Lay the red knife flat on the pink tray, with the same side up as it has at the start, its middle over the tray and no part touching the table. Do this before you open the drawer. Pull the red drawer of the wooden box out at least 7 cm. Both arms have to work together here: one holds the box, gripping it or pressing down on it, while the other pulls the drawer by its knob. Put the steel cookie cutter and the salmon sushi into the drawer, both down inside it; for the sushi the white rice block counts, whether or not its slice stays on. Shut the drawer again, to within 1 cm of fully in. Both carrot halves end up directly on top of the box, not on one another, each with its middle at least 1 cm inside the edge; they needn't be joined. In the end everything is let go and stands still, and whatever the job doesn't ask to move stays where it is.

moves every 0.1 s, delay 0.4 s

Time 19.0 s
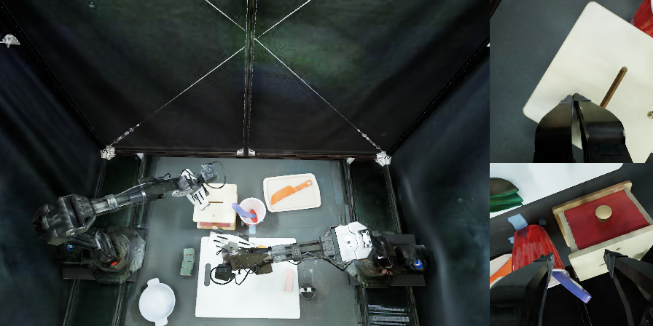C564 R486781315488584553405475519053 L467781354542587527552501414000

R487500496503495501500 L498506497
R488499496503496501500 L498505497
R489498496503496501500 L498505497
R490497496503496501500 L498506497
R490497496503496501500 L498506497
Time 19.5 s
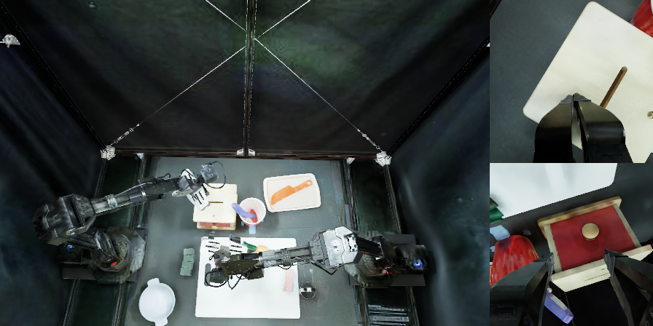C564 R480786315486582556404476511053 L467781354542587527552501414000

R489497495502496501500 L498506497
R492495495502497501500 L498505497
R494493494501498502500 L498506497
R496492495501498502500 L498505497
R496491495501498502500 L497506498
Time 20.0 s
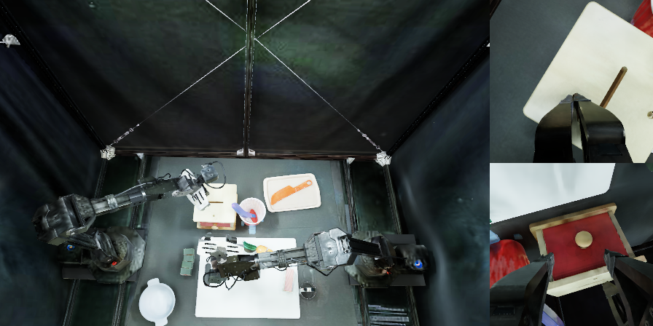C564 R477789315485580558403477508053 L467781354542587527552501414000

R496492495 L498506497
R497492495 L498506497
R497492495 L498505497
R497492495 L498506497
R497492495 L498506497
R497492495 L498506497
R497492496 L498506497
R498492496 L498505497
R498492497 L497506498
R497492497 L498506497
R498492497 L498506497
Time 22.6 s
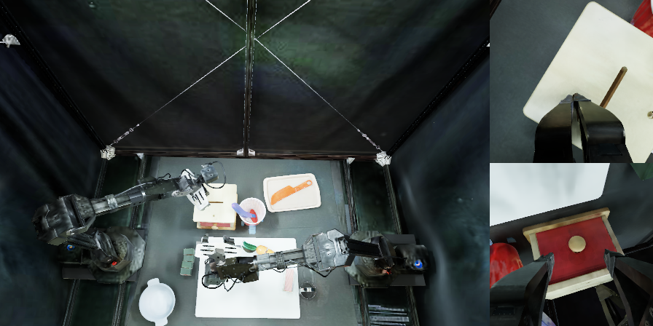C564 R474791315481579558403475503053 L467781354542586527552501414000

R500516514 L496512496499501503500
R500513512 L496512496499501503500
R501508508499501500460 L496512496498500504500
R502505506500501499460 L496512496498500504500
R503502505500501500460 L495512496498500504500
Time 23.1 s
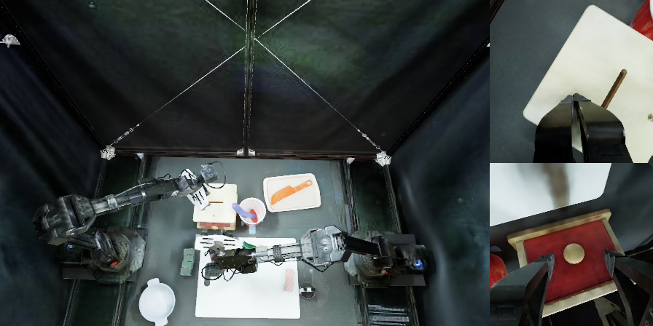C564 R472796322479579557404472503053 L467781354544586528552502414000

R502501504500500500478 L495512496498500503500
R501501504500500500478 L496512496498500503500
R501501504500500500478 L496512496498500503500
R501501498500501499490 L496511496498500503500
R501501491499501498490 L496511496498500503500
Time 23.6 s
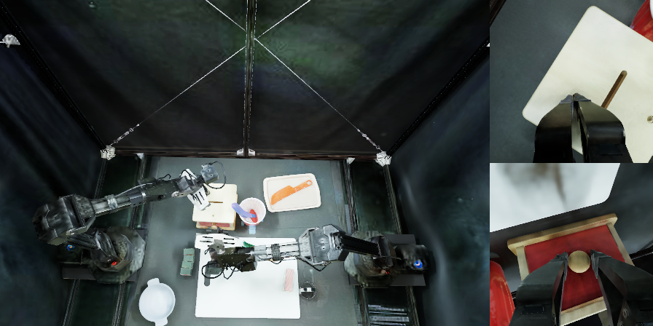C564 R472798323479579557404473503023 L467781354544585528551502414000

R500501480 L496511496498500503500
R500501468 L496512496498500503500
R499500460 L496512496498500503500
R499500456 L495512496498501504500
R500501458 L495511496498501503500
R499500460 L496511496498500503500
R500501474 L496512496498500503500
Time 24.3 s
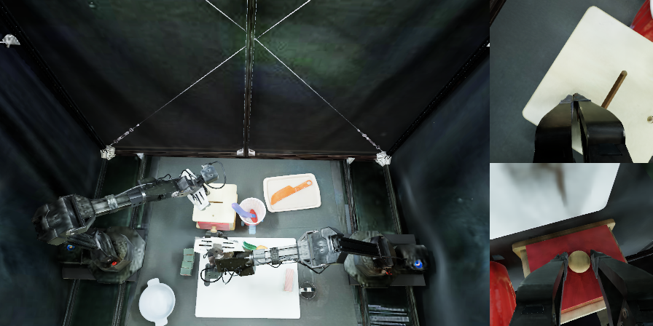C564 R472798317481580557403474504023 L467781354544585528552502414000

R500500479 L496512495498501504500
R501500482 L495512496498500503500
R501501480 L496512496498500503500
R501501479 L495512496498500503500
R501501479 L496511496498500503500
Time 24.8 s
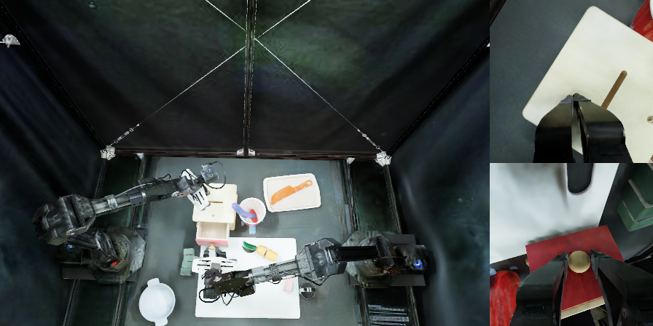C564 R471798303481580557403474503023 L467781354544585528551502414000

R501501482 L496511496498500503500
R501500485 L495512496497500504500
R501501490500501500528 L496511496498500503500
R501500490499500501528 L496512496498500503500
R501500491499500501523 L496511496498500503500
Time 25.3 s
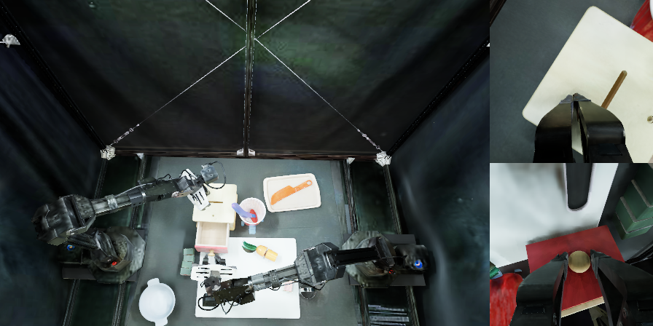C564 R471798297481580557403474503023 L467781354544585528551502414000

R500498495500500501505 L495512496497500504500
R501498498 L496511496498500503500
R501498499 L496512496498500503500
R500497499 L495512496498500504500
R501495497 L496511496498500503500
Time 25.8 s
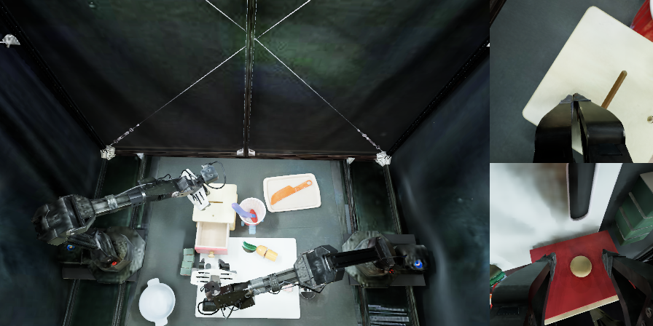C564 R471799295481580557403475504049 L467781354544585528551502414000

R502493495 L496512495497500503500
R502491493 L495512496497500503500
R501489492 L495512496498500504500
R500487493 L495512496498501504500
R500488495 L495512496498501504500
R500490496 L496512496498500503500
R499490498 L496512495498501503500
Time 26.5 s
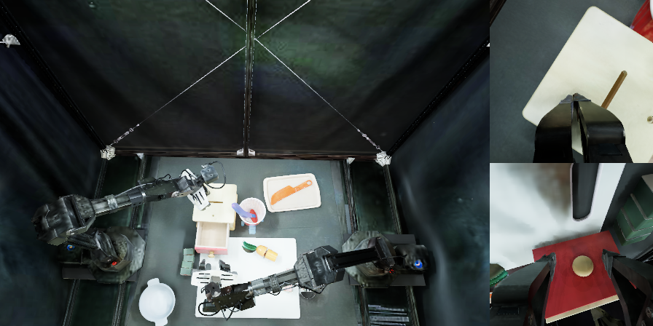C564 R472799294482580558403476504049 L467781354544585528552502414000

R499490497 L495512495497500504500
R499490498 L495511496498500504500
R499490498 L495512496498500504500
R499490498 L496512496498500503500
R499490498 L496512496498500503500
R499490497 L495511496497500503500
R499491498 L496511496497500503500
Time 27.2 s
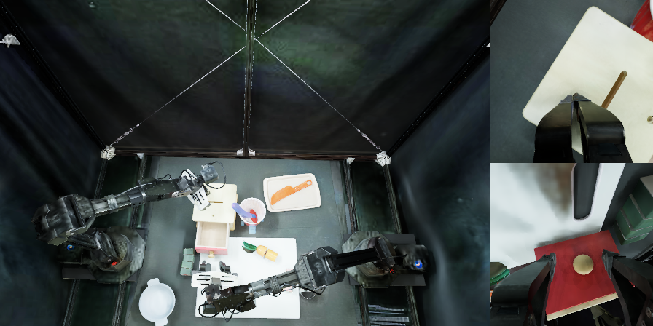C564 R472798293482580558403476504049 L467781354544585529552502414000

R499492497 L495512495497500504500
R499492498 L495512496498501504500
R499492498 L496512496498501503500
R499492498 L495512496498500503500
R499492498 L496511496498500504500
R499493499 L496511496498500504500
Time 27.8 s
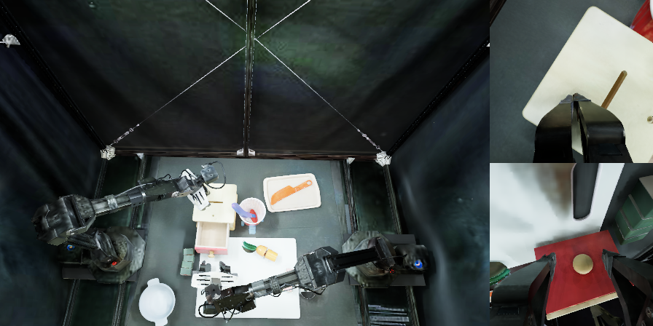C564 R472798293482580558403475504049 L467781354544585528552502414000

R499493500 L495511496498500503500
R499493499 L495512496497500503500
R499496499 L496511496498500503500
R500497499 L495512495497500504500
R500497500 L496511496498501504500
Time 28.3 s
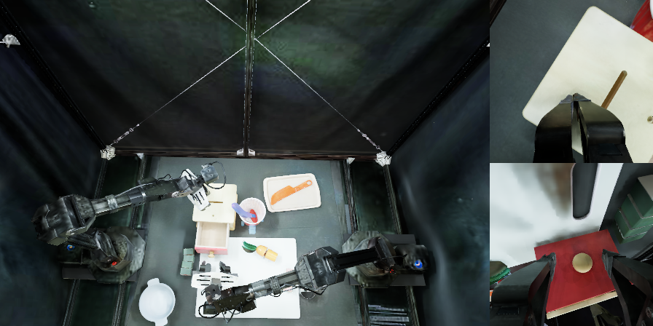C564 R472797292482580558403475504049 L467781354544585529551502414000

R500497499 L496512496498500503500
R500497500 L495512496498500503500
R500497500 L496511496498500503500
L496511496498500503500
L495512495497500504500
L495512495497500504500
L496512496498501503500
L495512496498501504500
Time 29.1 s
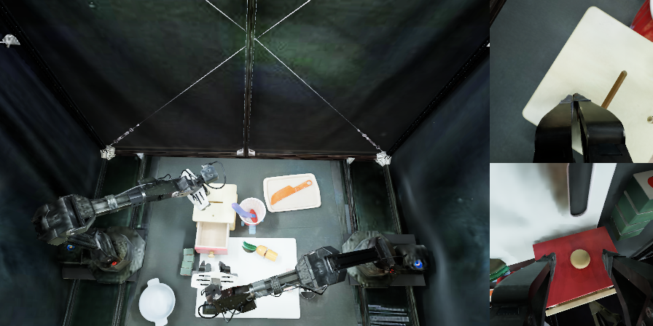C564 R472796292481580557403474504049 L467781354544585529552502414000

L496511496498500503500
L496512495498500503500
L496511496498500503500
L496511496498500503500
L496511496498501504500
R507497495497500499500 L493499493498498503500
R513493488495501498500 L490487490499496502500
R525491485492502498500 L484480482501494500500
R534492483490502497500 L482473478504493497500
R529494487492501498500 L485478481504494497500
R531498491492501497500 L482483479504494497500
R536501492490501497500 L478485476505493497500
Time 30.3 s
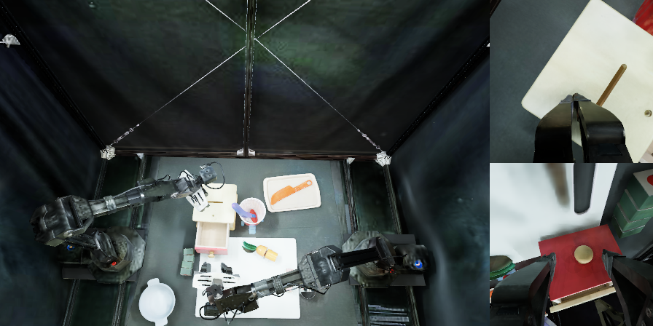C564 R476793290483583554403476507049 L464779351540587530557502418000

R539501493490501497500 L477485473505493497500
R540502493490502497500 L476489471506493497500
R542504494489502496500 L474494471506492497500
R541505494489502496500 L475497471506493498500
R541506495490502496500 L474499472506493498500
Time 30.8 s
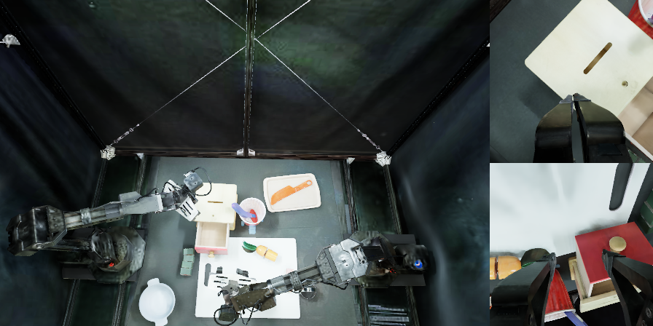C564 R491789285487590542403480512049 L456771341541582540567502426000

R542507496490502496500 L473501472506492498500
R541508497490502495500 L474502473507492498500
R542508497489503495500 L474502473507492499500
R543509497489503495500 L474501473507492499500
R541509498490503495500 L474501475507492499500
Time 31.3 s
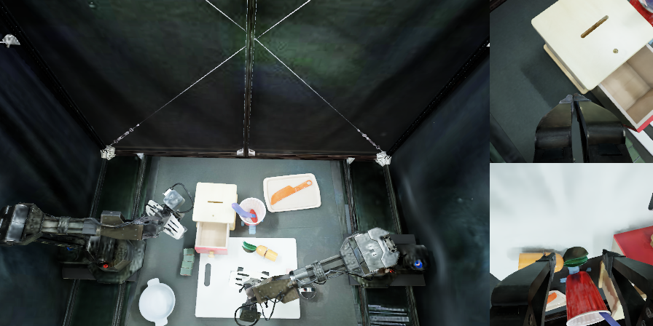C564 R509788282490596527403485518049 L444769327539577550578501438000

R539510498491502495500 L476501476507492499500
R534511498492502495500 L479501480507493499500
R529511498493502496500 L481502483507494500500
R524511499494501496500 L484502487506495501500
R517510500496501496500 L489501492505497501500
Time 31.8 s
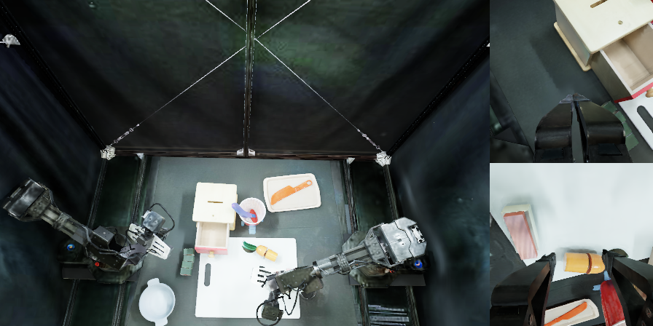C564 R527787279494599512403492523049 L434770314536572560586499449000

R514512501497501496500 L492500494504498500500
R512512501497501496500 L493500494504497500500
R511512501497501496500 L493500494504498500500
R511512501498501496500 L494499494503498500500
R511511501498501496500 L495498494503498500500
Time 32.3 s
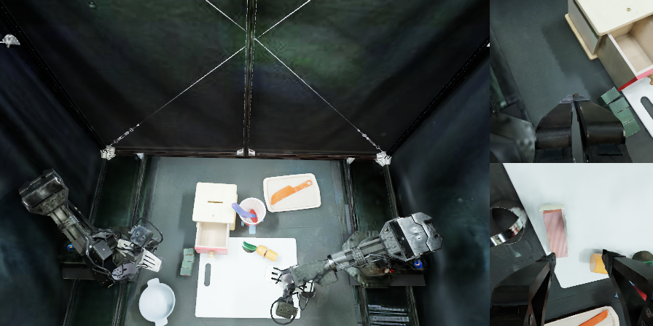C564 R536787277496600504403495525049 L428771307533568565589499455000

R511512501498501496500 L495499494503498500500
R510512501498500496500 L495498494503498500500
R507511502499500497500 L497498496
R504510502499501497500 L500497498
R503510502500501497500 L501497499
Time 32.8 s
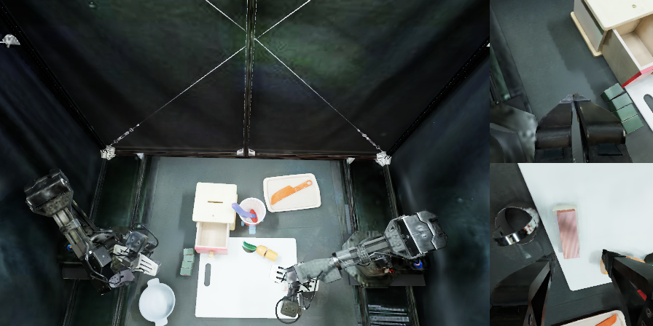C564 R540788277497600500403497526049 L425772305531566568591500458000

R502510502500501496500 L501497500
R502510502500500497500 L501497500
R502510502500501497500 L500498500
R502510502500500497500 L500498500
R502510502500500496500 L501497500
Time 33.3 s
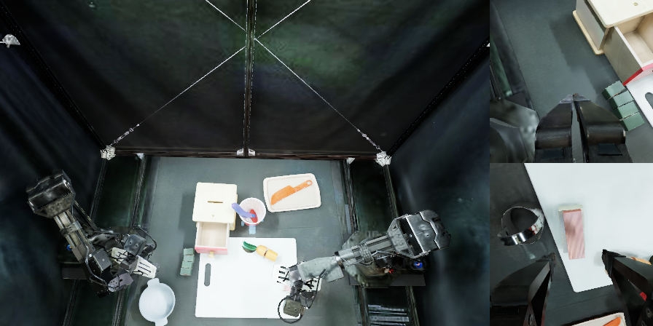C564 R541788277497600499403497526049 L424772304531566568591500459000

R502510502500500496500 L501497500
R501510502500501497500 L501497500
R501510502500501497500 L501497500
R502510502500501497500 L501497500
R502510502501501497500 L501498500
R502510502501501497500
R502510502500500496500
R502511502500500496500
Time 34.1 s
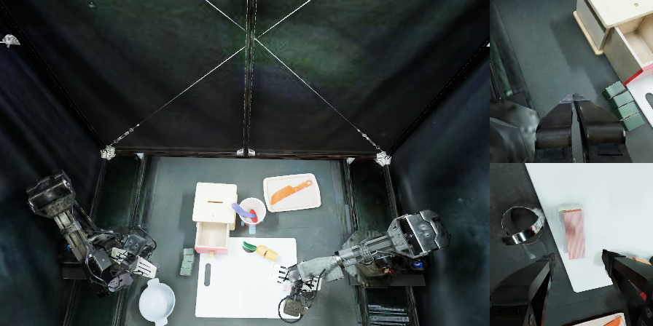C564 R541788277497600499403498525049 L424771304530566569591501459000

R502510502500501497500
R502510502500501497500
R502510502500500497500
R502521502501499495500
R503531502501498493500
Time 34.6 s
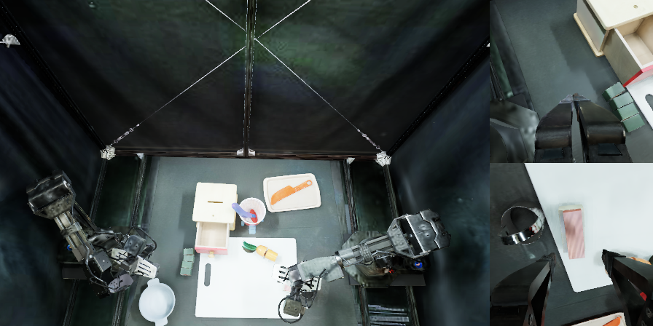C564 R541788277497600499403498525049 L424771304531565570591501459000

R505540503501497493500
R506544503500496494500
R505541503500498495500
R505537503500500495500
R505532503501501495500
R505528503501500496500
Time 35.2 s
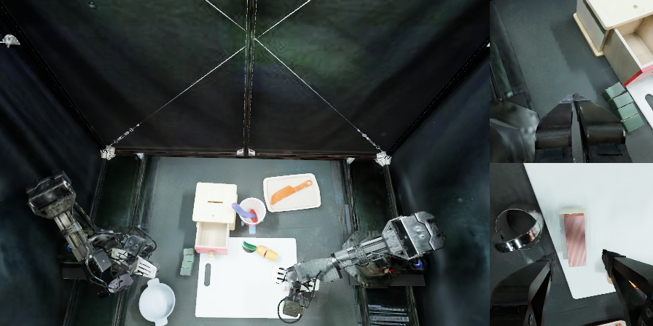C564 R541796277499600499402499521049 L424771304531565570591501459000

R506523504501500495460
R506518503500501495460
R506515503501501495464
R506515503501500495466
R506515503501500495466
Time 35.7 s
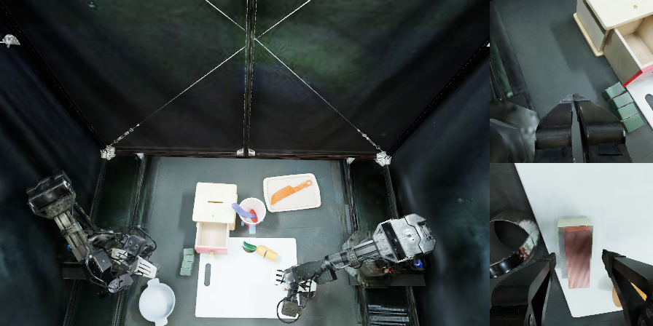C564 R541803277499600499402499521036 L424771304531565570591501459000

R506515503501501495466
R501502503501500498490
R495489503501499501490
R487481504500499503490
R479479504500498503490
R485490505
R493499504
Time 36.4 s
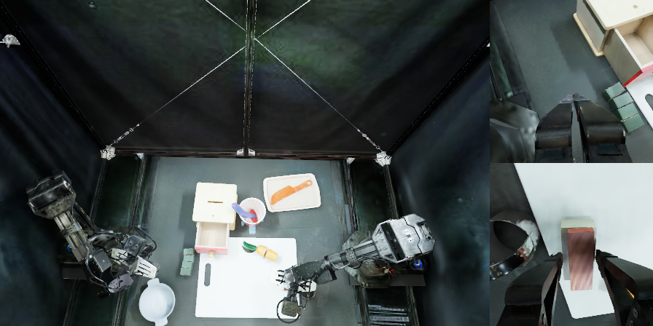C564 R541802277498600499402499520035 L424771304531565570591501459000

R497504502
R498506502
R498506502
R499507501
R499507502
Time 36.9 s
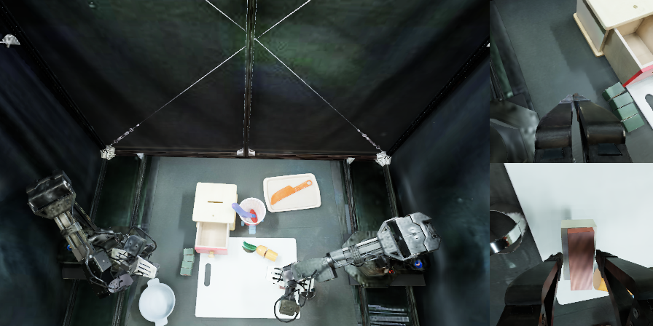C564 R536795278494600499402495519035 L424771304531565570591501459000

R499507502
R499507502
R499507502
R499507502
R499507502
R499505501
R499505501
R499505500
R499505501
R500505501
R500506501
R499505501
R500505501
R500506501
R500506501
R492497503501500500490
R483489506501499501490
R469479512501498503490
R459473517501498504490
R459476518501499503490
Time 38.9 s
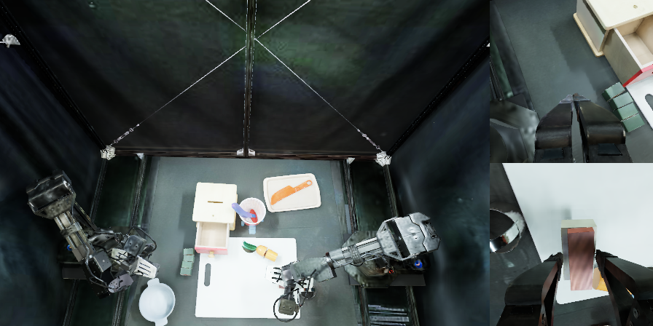C564 R535794278494600499402494518035 L424771304531565570591501459000

R462480517501499503490
R465484516501499502490
R474490512
R474492513500500501490
R470491514500499502490
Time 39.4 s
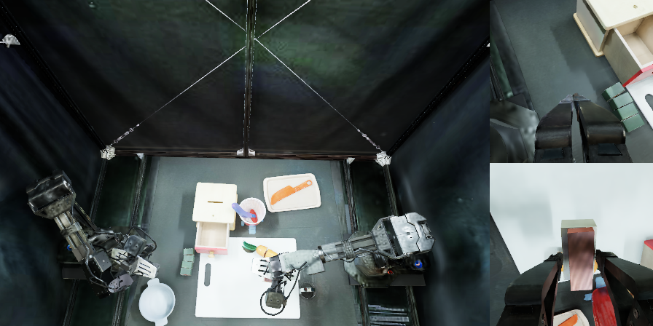C564 R519782284487599500402487515035 L424771304531565570591501459000

R465489517500499503490
R473493513
R473495514500500501490
R469495515500499502490
R465493518500499503490
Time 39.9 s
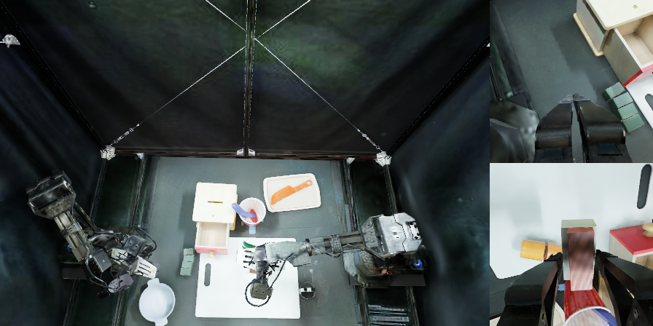C564 R506776290482598501402482512035 L424771304531565570591501459000

R473496515
R472497515500500502490
R468498516500499502490
R464497520500499503490
R473498517
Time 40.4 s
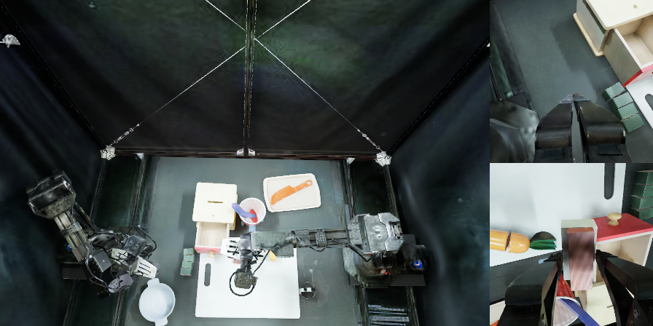C564 R494772297478598501403478511035 L424771304531565570591501459000

R474501516499500502490
R473502515499499502490
R473503516
R477502515499499502490
R484502511
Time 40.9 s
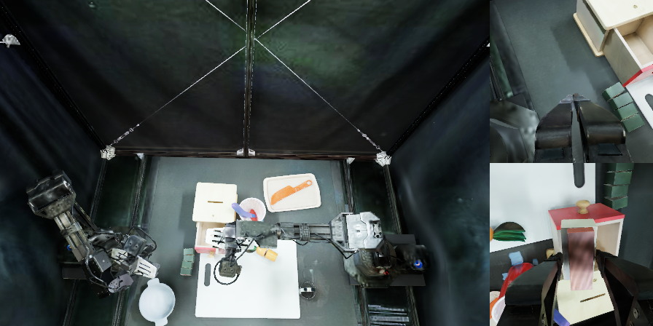C564 R481770304474597501404474509035 L424771304531565570591501459000

R486502508
R488505507500500501490
R490505506
R491505506
R492504507500500501490
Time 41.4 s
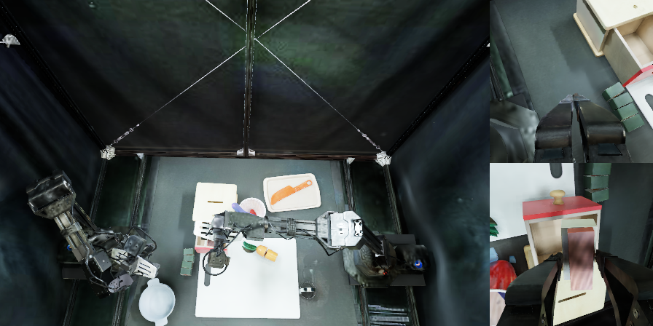C564 R472770309472596500404472507035 L424771304531565570591501459000

R492504506
R492504506499500502490
R493503504
R496502503
R497502502
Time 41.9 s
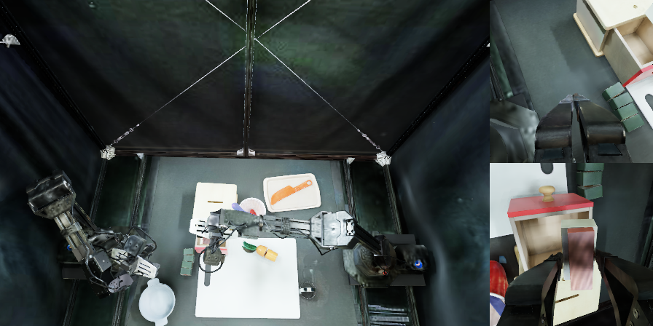C564 R469771312471596501405471507035 L424771304531565570591501459000

R498501501
R498502501
R498502501
R498502501
R498502501
R498502501
hold
R499500502
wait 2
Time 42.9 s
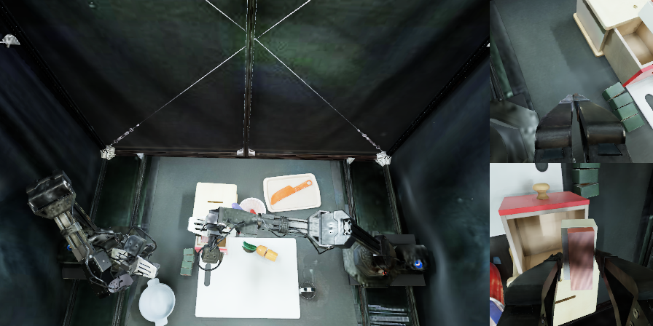C564 R468772312470595500405470507035 L424771304531565570591501459000

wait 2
R500507502501500500490
R501514504
R502522504501499499490
R503525505
R503527503
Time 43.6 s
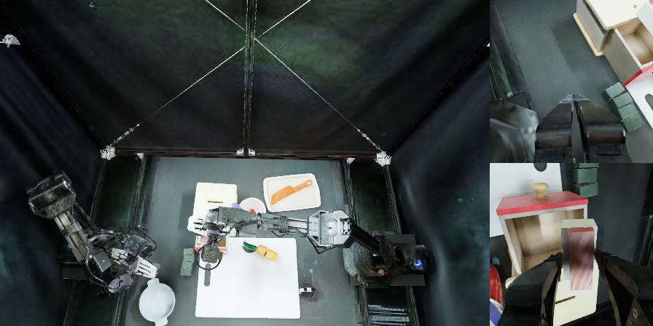C564 R467772313469595500405469507035 L424771304531565570591501459000

R502528501
R502531500
R502533500
R502525500
R502521500
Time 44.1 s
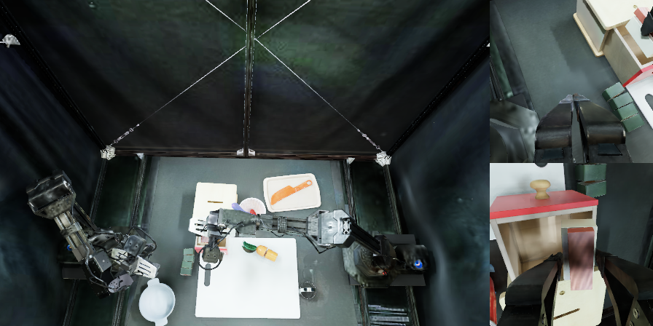C564 R467782314468595500405468506035 L424771304531565570591501459000

R502521500
R503522500
R503520500
R503514500
R503512500
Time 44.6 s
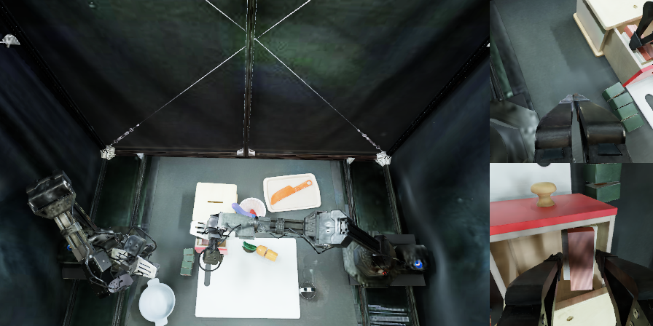C564 R466791314468595501405468506035 L424771304531565570591501459000

R503512500
R504513499
R504514499
R503513499
R504511499
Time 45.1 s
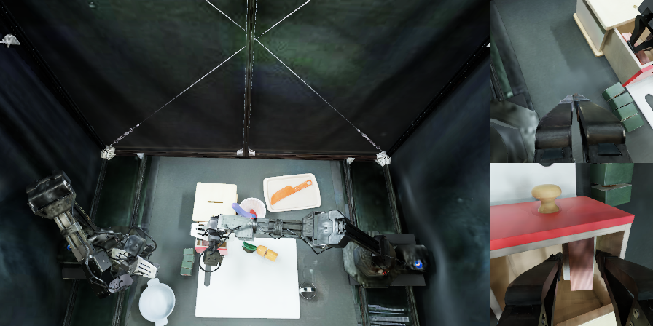C564 R466796314468595501405468506035 L424771304531565570591501459000

R504508499
R504506499
R504505499
R504505499
R504505499
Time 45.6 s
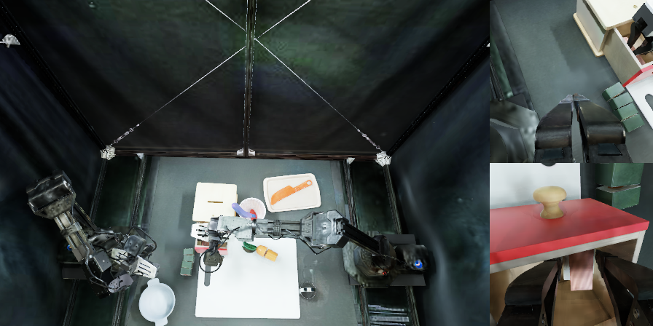C564 R466799314468595501405468506035 L424771304531565570591501459000

R504504499
R504504499
R504504499
R504504499
R504504499
R502503500
R501501500
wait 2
R501501500501500499514
R501501500501500499506
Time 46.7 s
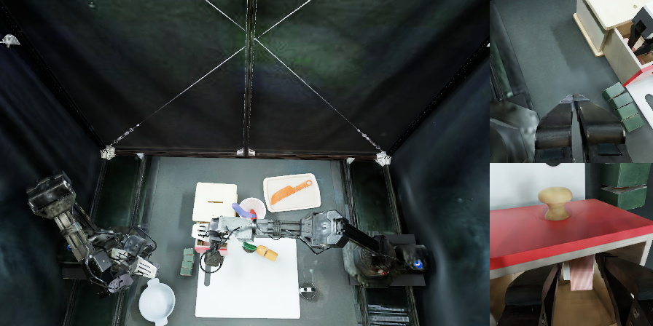C564 R466800314469595500405469506035 L424771304531565570591501459000

hold
hold
hold
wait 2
R499489498
R499479499
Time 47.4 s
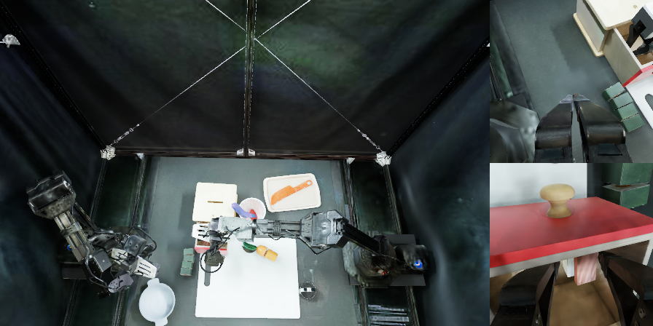C564 R467800315470595501405470506041 L424771304531565570591501459000

R499466499
R498457499
R505452495498504503500
R513452492495509505500
R523458487494512505500
R531467484493513504500
R530475483494511503500
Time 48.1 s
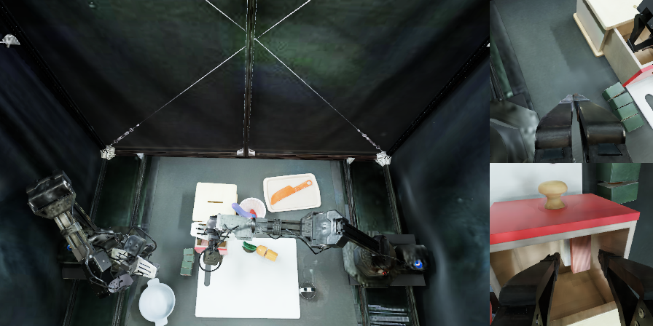C564 R468791315472596501404472509041 L424771304531565570591501459000

R531479481494511504500
R535482480493512504500
R533484480494511504500
R534486481494511503500
R536489480493512503500
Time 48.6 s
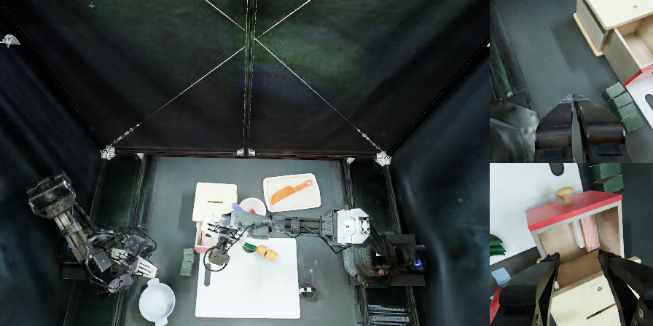C564 R479780310468595499410470531041 L424771304531565570591501459000

R535491481494511503500
R535493480494511503500
R537495480493512503500
R535496481494511503500
R535497481494511503500
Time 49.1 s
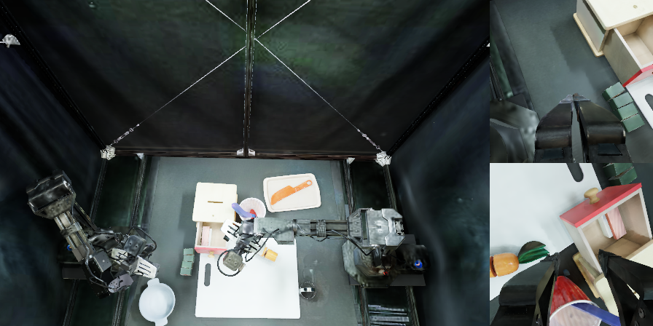C564 R494775303464593497419471551041 L424771304531565570591501459000

R537500481494512503500
R534501482494511502500
R535503481494511502500
R537504481494512502500
R535505482495511502500
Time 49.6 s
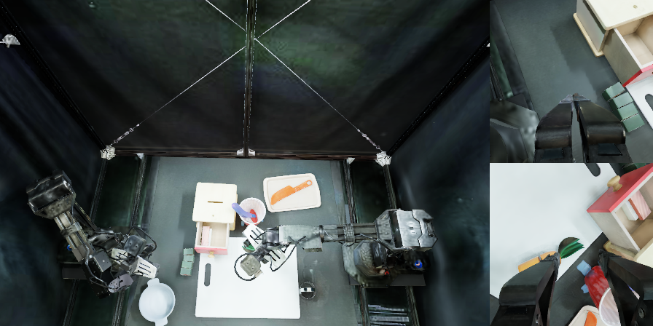C564 R509773296460591496433474570041 L424771304531565570591501459000

R535506482495511502500
R536508482494511502500
R534509483495510502500
R534510483495510501500
R536511482495511501500
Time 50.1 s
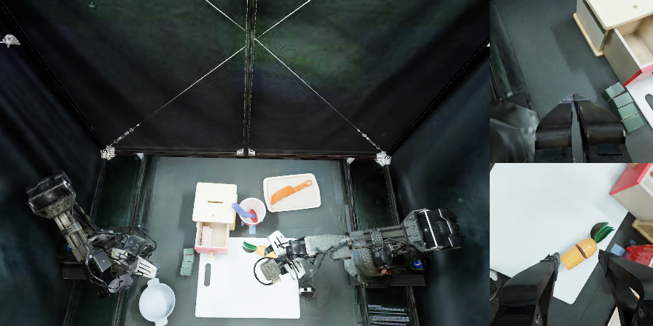C564 R524773288456589496451479584041 L424771304531565570591501459000

R534511483495510501500
R534512483495509502500
R535514483495510501500
R533514483496509501500
R531515485497508501500
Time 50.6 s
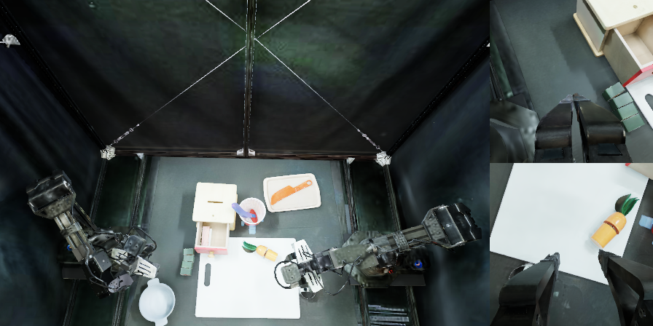C564 R539775280452587497470487595041 L424771304531565570591501459000

R528515487498507500500
R525515490499506500500
R520513492500505500500
R514511495
R511510496502501499500
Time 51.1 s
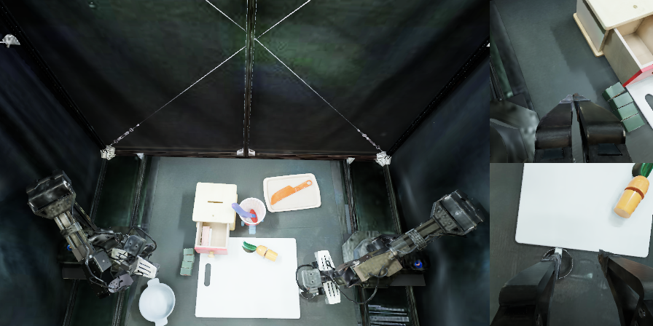C564 R552778273448585498489496599041 L424771304531565570591501459000

R510511497501502499500
R509510497
R509511497502501499500
R508510497502501500500
R509510497502501500500
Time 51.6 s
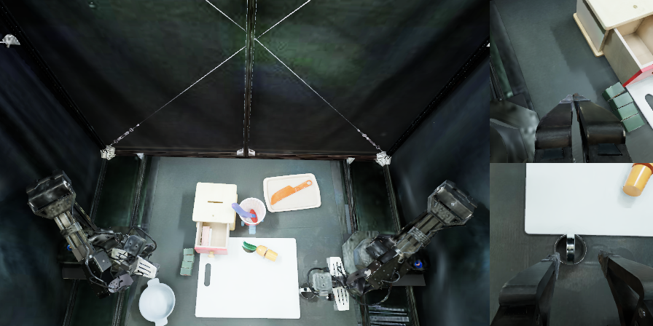C564 R558780270446584499498500600041 L424771304531565570591501459000

R508510498
R506509500
R503508501503499499500
R502507502503499499500
R502507502503499499500
